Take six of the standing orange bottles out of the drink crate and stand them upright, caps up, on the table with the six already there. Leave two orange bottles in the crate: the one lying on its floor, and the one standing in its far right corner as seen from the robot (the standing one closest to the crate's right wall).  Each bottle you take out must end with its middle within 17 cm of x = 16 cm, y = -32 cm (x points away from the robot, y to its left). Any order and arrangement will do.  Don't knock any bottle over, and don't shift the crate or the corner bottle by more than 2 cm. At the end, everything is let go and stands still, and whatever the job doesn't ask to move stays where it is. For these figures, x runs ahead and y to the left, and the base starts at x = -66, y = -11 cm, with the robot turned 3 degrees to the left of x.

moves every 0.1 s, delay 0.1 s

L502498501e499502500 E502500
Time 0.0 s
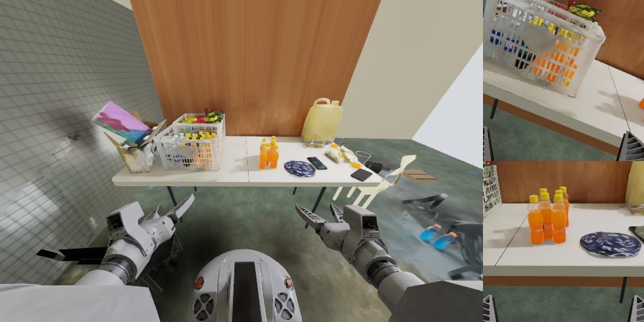C533 R571601340503542591600498498119e552561173 L443602337503534594591461512118e459563173 E500533

L509494507502502498500e496507503
L520488514504504495500e491515507
L531482521507506493500e487522512
L541475526508508491500e482528517
L550467529510510489500e478534523
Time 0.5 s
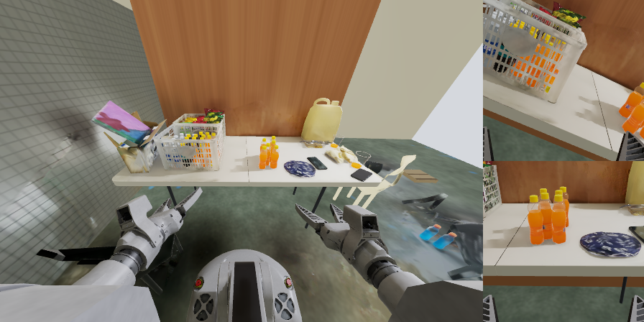C533 R571601340503542591600498498119e552561173 L455595344512526596588452502118e454570178 E500533

L560460530511513489500e474538530
L568456528511516489500e471541538
L575451523511518490500e468542546
L580448516511521492500e465540554
L584449507511523494500e463536562
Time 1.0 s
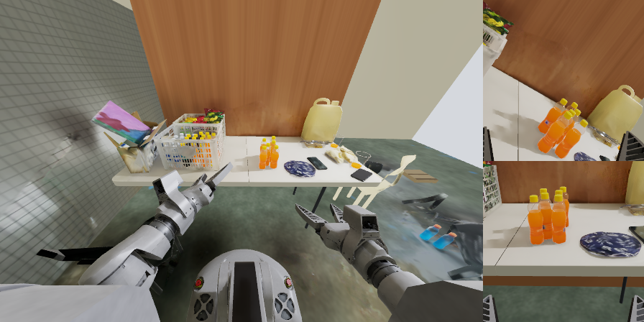C533 R571601340503542591600498498119e552561173 L485576356538507592574439474118e442586194 E500533

L586452498510525496500e461530570
L584458489509526499500e460523576
L580466481509526504500e460514581
L573477474508525508500e460503584
L563489471507524511500e460492585
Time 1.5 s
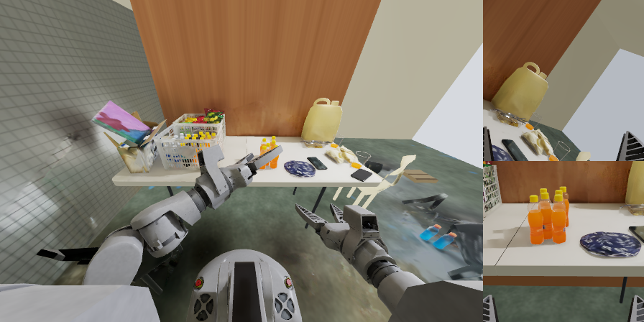C533 R571601340503542591600498498119e552561173 L531555349577494564549443434118e422596232 E500533

L551501471506522515500e460480584
L538512474505520518500e462469581
L523521480505517521500e464459574
L508527489505514523500e466451566
L493530498505510524500e468443556
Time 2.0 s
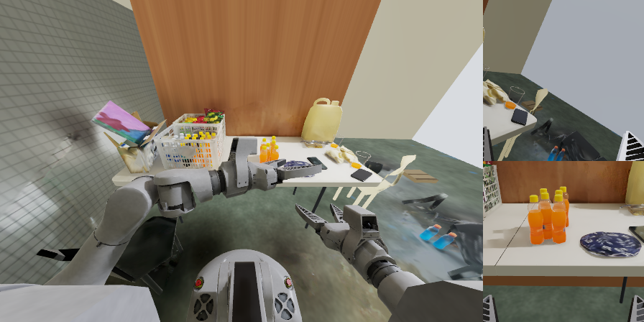C533 R571601340503542591600498498119e552561173 L549561336592513536538458418118e406585265 E500533

L480529507504506523500e470439545
L469525514504503523500e473436534
L461520521504500522500e476435526
L455512525504498521500e479436517
L451506526503496519500e482440508
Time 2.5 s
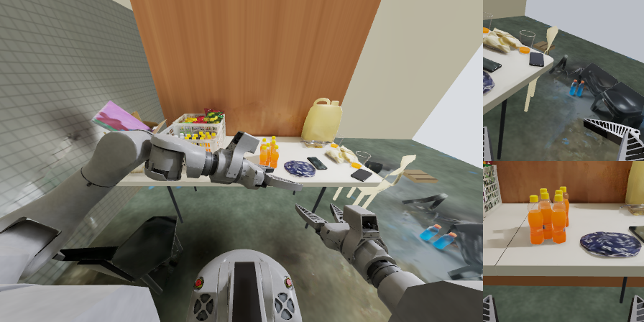C533 R571601340503542591600498498119e552561173 L535575339583549529544477413118e392554284 E500533

L449498527503494516500e484444501
L451493526503494514500e486450494
L454490523502494512500e489456492
L458486520502493510500e491463490
L464486516502494508500e493470488
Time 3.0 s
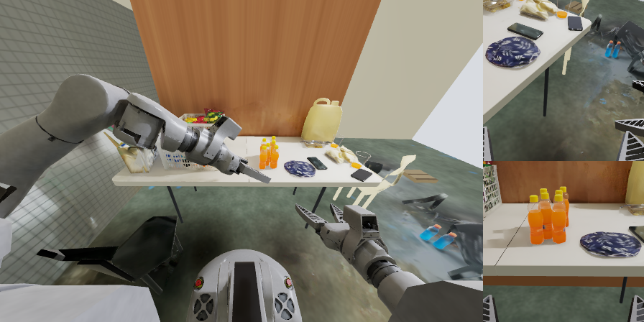C533 R571601340503542591600498498119e552561173 L512573349567565537555490417118e386532283 E500533

L471487512502495506500e494477488
L478489508502496504500e496484490
L487493505501498502500e497491493
L494497502e499496496
L498499501
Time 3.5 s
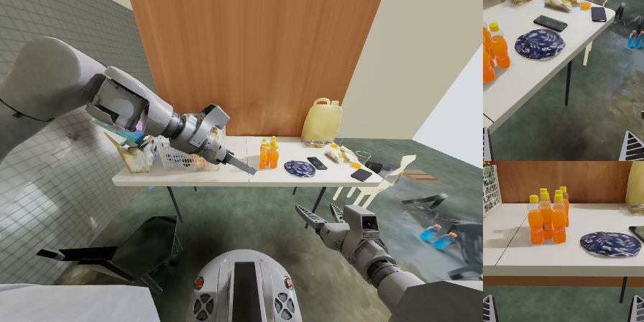C533 R571601340503542591600498498119e552561173 L504569353561568541560495420118e384524280 E500533

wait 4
B504498501
B509496502
B513494503
B517492503
B519491503
B520491503
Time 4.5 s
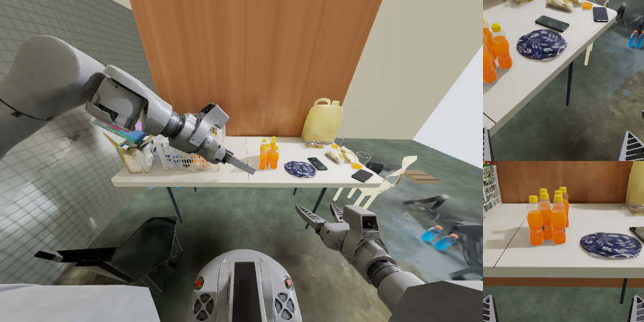C533 R568599340502542591600498499119e551559174 L501567353560568542561495421118e382521279 E500533

B521491503
B521491503
B521491503
B521491503
B521491503
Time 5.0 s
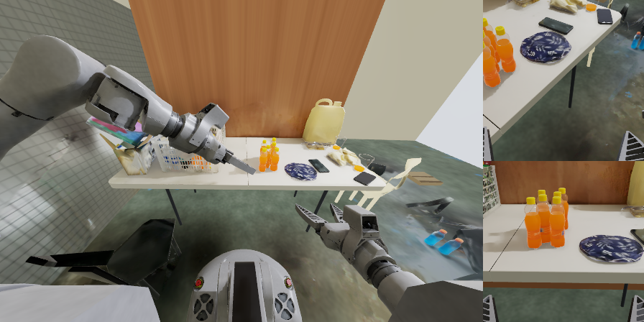C533 R569602340502542591600498499119e552562173 L502569352560568542561495421118e383524278 E500533

B521491503
B521491503
B521490503
B520490503
B520490504
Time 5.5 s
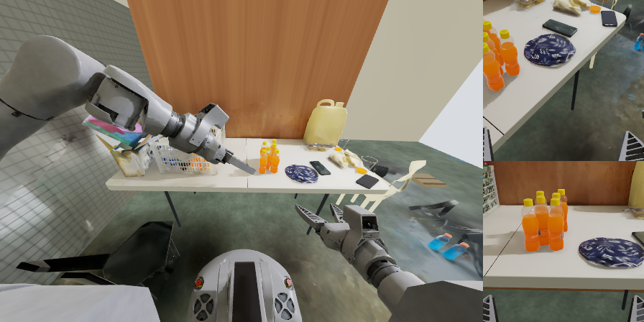C533 R569601340502542591600498499119e552561174 L501569353560568542561495421118e383524278 E500533

B520491504
B520491503
B521491503
B521491503
B521491503
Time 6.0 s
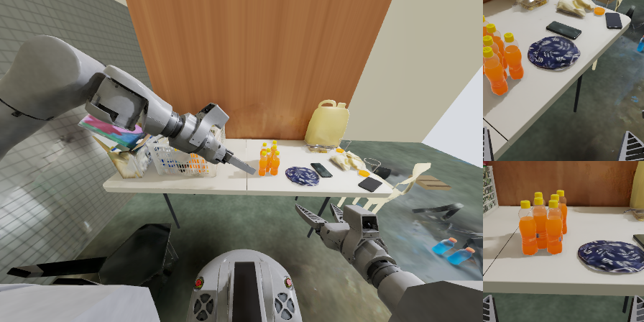C533 R568603342501542591600498500119e553563175 L500571353560568542562495421118e382525278 E500533

B521491503
B521490503
B521490503
B520490504
B520490503
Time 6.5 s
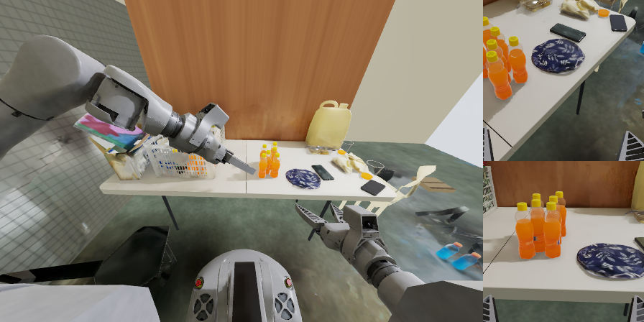C533 R568605341502542591600498499119e551565174 L501573354560568542561495421118e381527280 E500533

B520491503
B520491503
B521491503
B521491503
B521491503
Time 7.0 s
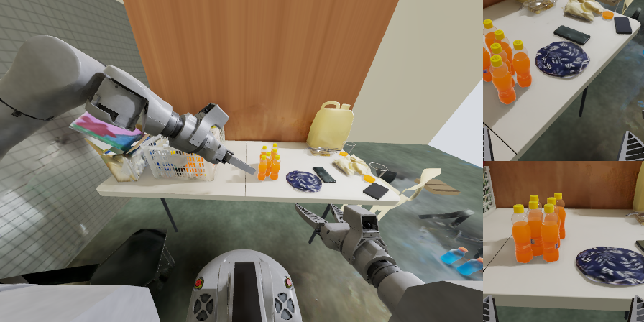C533 R568603340502542591600498499119e551563174 L500571353560568542561495421118e381525279 E500533

B521491504
B521491503
B521490503
B520490503
B520490504
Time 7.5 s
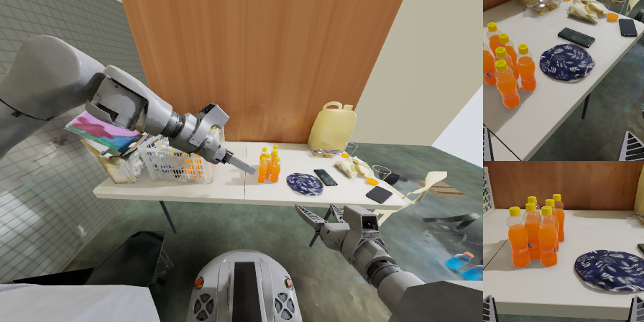C533 R567602342502542591600498498119e550562175 L500569355560568541560495421118e381524281 E500533

B520490503
B520491503
B521491503
B521491503
B521491503
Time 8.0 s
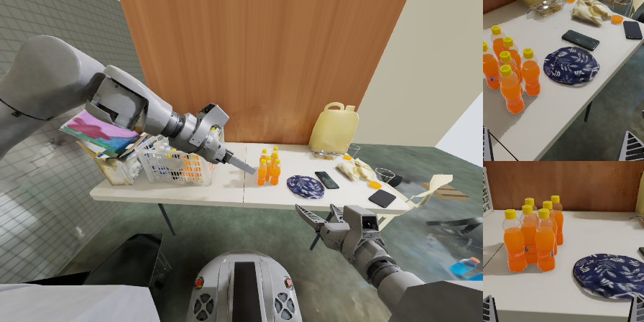C533 R571605341502542591600498499119e554565174 L503573353560568542561495421118e385527279 E500533

B521491504
B521490503
B520490503
B520490503
B520491503
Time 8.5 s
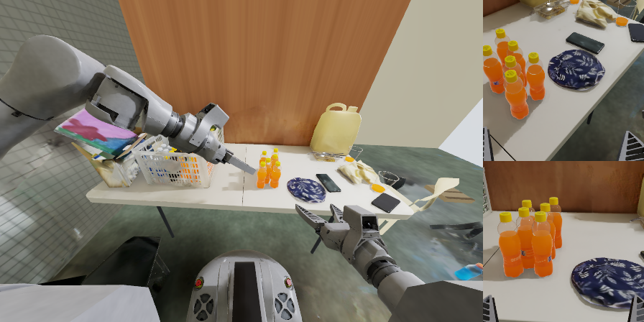C532 R569602347500542591600498501119e555562180 L501569358559568543562495422118e384524281 E500533

B520491503
B521491504
B521491503
B521490503
B521490503
